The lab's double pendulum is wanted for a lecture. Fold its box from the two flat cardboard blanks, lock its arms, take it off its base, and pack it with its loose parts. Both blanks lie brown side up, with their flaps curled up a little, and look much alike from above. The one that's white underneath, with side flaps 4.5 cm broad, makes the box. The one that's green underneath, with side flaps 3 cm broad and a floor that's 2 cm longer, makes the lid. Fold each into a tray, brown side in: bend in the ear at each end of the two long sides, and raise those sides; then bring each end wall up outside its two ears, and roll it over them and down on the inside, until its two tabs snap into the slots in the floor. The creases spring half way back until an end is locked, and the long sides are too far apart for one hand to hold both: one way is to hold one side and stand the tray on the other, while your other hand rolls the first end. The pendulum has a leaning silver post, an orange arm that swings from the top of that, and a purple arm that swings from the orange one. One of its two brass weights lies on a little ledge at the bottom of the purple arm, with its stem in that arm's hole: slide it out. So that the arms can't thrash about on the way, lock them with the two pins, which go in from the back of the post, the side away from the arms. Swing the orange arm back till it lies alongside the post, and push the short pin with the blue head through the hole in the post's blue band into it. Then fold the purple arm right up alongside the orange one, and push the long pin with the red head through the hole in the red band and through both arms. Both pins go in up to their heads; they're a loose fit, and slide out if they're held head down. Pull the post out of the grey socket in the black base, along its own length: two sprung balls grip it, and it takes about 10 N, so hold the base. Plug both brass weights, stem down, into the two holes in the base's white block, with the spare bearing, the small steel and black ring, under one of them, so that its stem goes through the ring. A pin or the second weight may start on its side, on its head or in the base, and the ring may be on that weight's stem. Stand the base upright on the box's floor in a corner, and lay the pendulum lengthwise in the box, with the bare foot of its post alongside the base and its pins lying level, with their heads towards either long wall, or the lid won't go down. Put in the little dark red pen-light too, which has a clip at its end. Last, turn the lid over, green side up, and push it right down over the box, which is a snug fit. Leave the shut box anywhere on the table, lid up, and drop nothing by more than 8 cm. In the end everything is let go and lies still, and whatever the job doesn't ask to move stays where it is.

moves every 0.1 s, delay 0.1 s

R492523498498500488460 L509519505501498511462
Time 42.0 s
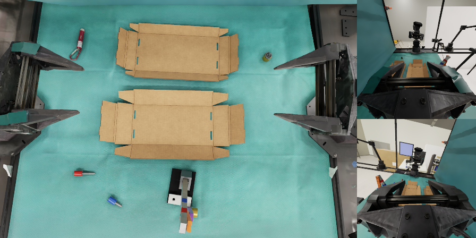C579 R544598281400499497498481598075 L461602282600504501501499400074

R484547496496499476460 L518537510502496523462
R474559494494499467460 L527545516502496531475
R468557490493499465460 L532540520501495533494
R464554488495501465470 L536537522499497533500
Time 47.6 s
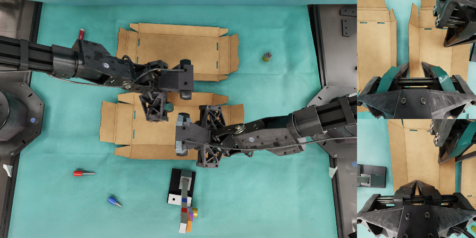C579 R512672272457589514504486599000 L502668297544590501501501400037

R510515503501500495500 L498502488
R510515504501500495500 L498503490
R510515504501500495500 L499502494
R510515504501500496500
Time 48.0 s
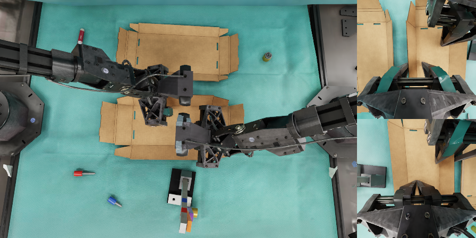C579 R512672272457589514503486599000 L502668293544590500498501400038

R511515504501501495500 L499501502
R510515504501501495500 L499501504
R511515504501501495500 L499500504
R510515504501500495500 L499500503
R511515504501500495500 L500500503
R511515504501501495500 L499500503
R511515504501501495500 L500500503
R510514504501501495500 L500500502
R510515504501501495500
R511515504501501495500
R510514503501501496500 L501499501
R511515504501500495500
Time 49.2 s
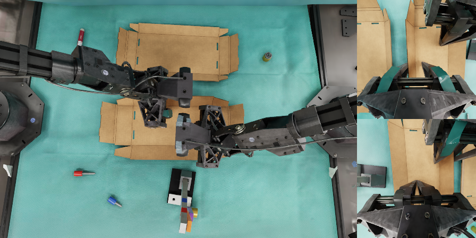C579 R512672272456589514504486599000 L501669293544590500498501400038

R511515504501500495500
R511515504501500495500
R510514504501501495500
R511515504501501495500
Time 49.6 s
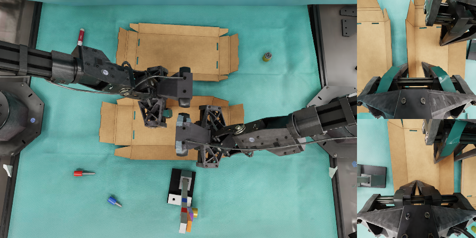C579 R512672272456589514503486599000 L501669293544590500498501400038

R510515503501500495500
R511515504501500495500
R511515504501500495500 L500500500500500500463
R511515504501501495500 L500500499499500500463
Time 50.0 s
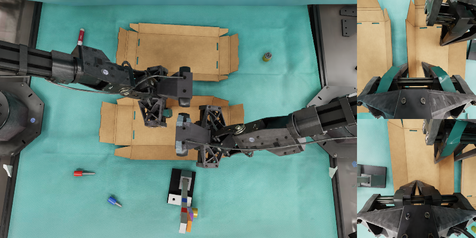C579 R512672272456589514503486599000 L501669294544590501499501400024

R511515504501501495500 L500500497500501500477
R511515504501500495500 L500500495
R511515504501500495500 L501499498
R511515504501501495500 L500500498
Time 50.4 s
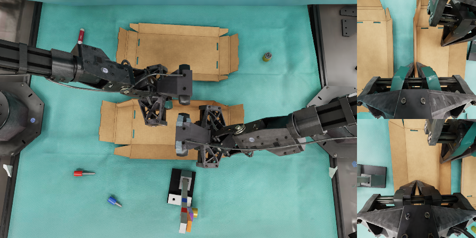C579 R512672272456589514503486599000 L501669294544590500500501400003

R511515504501501495500 L500500498
R511515504501500495500 L500500498
R511514504501500495500 L501499498
R511515504501501495500
R511514504501501495500
R513501502501500495500
R514484502501500496500
R514475501501500496500
R522478492502500499500 L500500503
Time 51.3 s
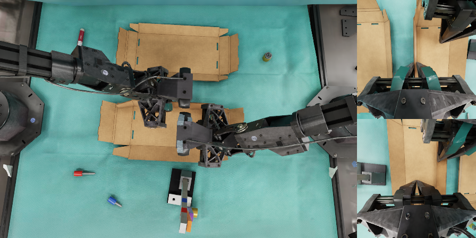C579 R514668272459590515503485599000 L501669293544590500497501400003

R530485484502500500500 L500500504
R535492480503499501500 L500500504
R538496481504498501500 L500500504
R538498483504498500500 L500500504
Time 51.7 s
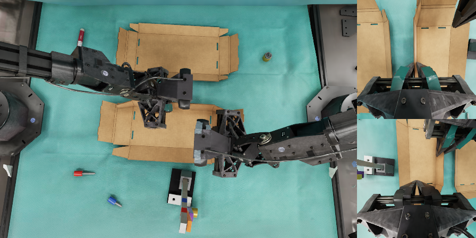C579 R524661266456588516505484599000 L501669292544590500497501400003

R536499485504498500500 L500501503
R526501491504499500500 L500500503
R523502494504499499500 L500500503
R521503496503500499500
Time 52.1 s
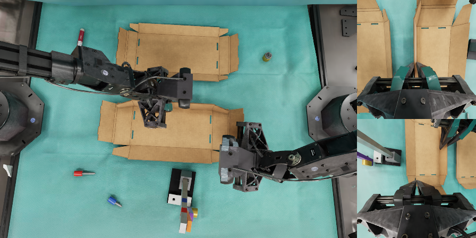C579 R532659260453587518504482598000 L501669293544590500498501400003

R521504496503500499500
R518504496503499499500
R516505498504499498500
R514505500503500498500
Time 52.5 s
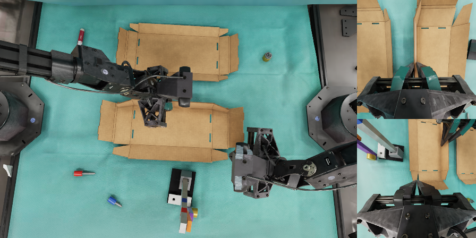C579 R537658257452586518503481598000 L501669293544590500498501400003

R513505500503500498500
R512505501503500499500
R513505500503500499500
R512505502503500498500
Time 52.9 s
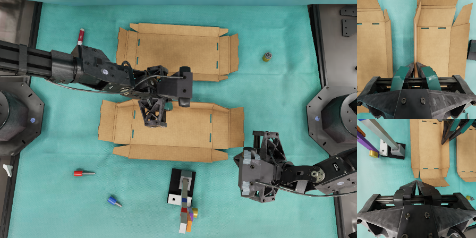C579 R540657255451585519504481598000 L501668293544590500498501400003

R509506503503499498500
R507507504503500498500
R506507505503500498500
R506508505503500497500
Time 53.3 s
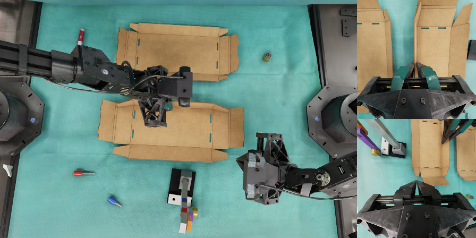C579 R541657255451585519504480598000 L501668293544590500498501400003

R505508506503500497500
R505507506502500497500
R504506505
R503505504
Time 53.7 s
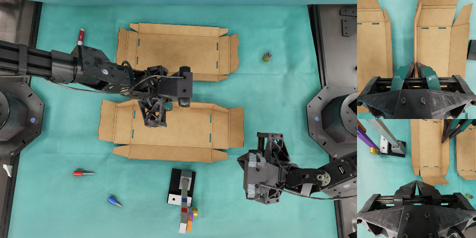C579 R542657255451585520503479598000 L501668293544590500498501400002

R501504503
R500503502
hold
hold
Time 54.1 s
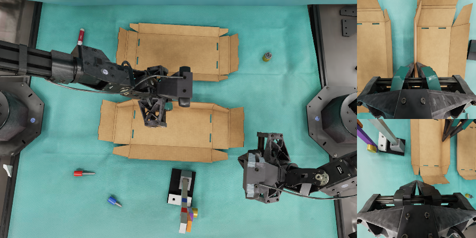C579 R542658256453586520503478598000 L501668293544590500498501400002

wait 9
R499508499500501501500
R498517499
R498523499500502500500
R498525499
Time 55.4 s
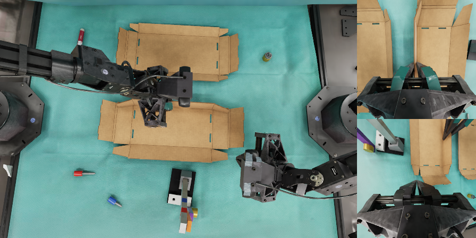C579 R541663256453586521505478598000 L501668293544590500498501400002

R498525499500502500500
R498525499
R494516501
R491506502
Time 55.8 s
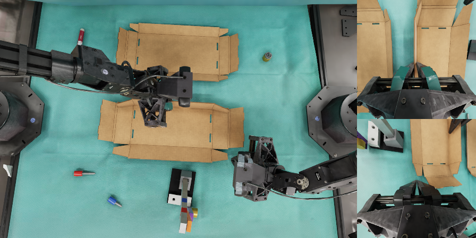C579 R540671255453586522506478597000 L501668293544590500498501400002

R487500504
R483496503
R485489505
R488484507
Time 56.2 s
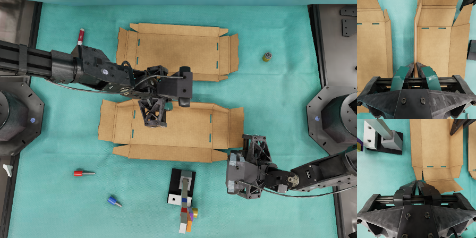C579 R537671257454586523505477597000 L501668293544590500498501400002

R486480508
R483479508499502502500
R479482506498502502500
R477485505499502502500
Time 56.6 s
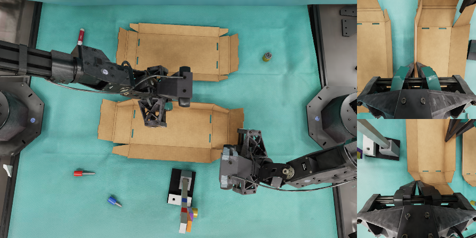C579 R532667260455586523505477597000 L501668293544590500498501400002

R491474503498501502500
R509465503
R512470516495501501500
R510482528493501500500
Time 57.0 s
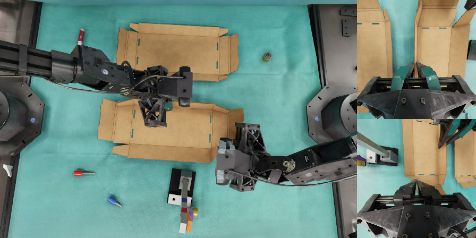C579 R532658262455586522505478597000 L501668293544590500498501400002

R508494539491503498500
R505496528494503499500
R504498526493502499500
R504499528492500499500
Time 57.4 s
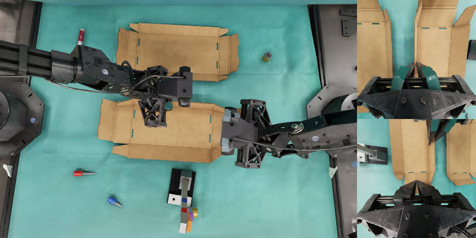C579 R534658274458589516505485599000 L501669293544590500498501400002

R504499539491503499500
R503499529494504500500
R502498525493503500500
R503499527492501499500
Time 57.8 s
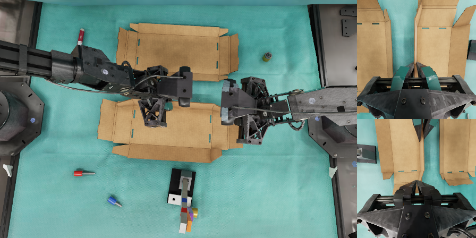C579 R536659285461592510505491600000 L501669293544590500498501400002

R504500539491503498500
R502499528493504499500
R498504512496504501500
R494511499498501502500
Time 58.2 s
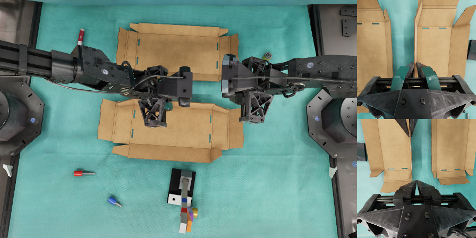C579 R538660296465593504508498600000 L501669293544590500498501400002

R495516498
R498520498
R496514489
R492505481
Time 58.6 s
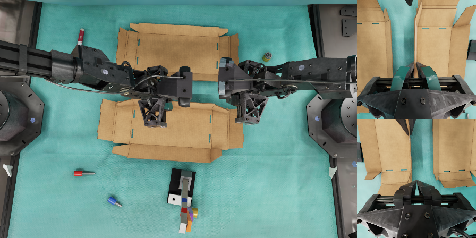C579 R537665295463593504508499600000 L501669293544590500498501400002

R487500474
R483498475
R485496483
R491489491
